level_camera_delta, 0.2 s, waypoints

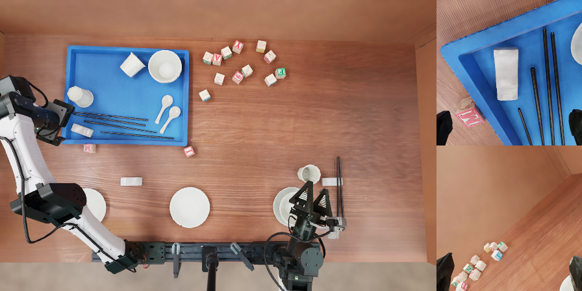R 305 739 -67, 35 -1 94, 73 63 -26, 91. L -467 846 134, 4 100 0, 37 -2 93, 85. Camera 940, 3 100 8, 100 -3 0

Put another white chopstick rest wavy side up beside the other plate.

R500500500500500500500 L491505499499496504501
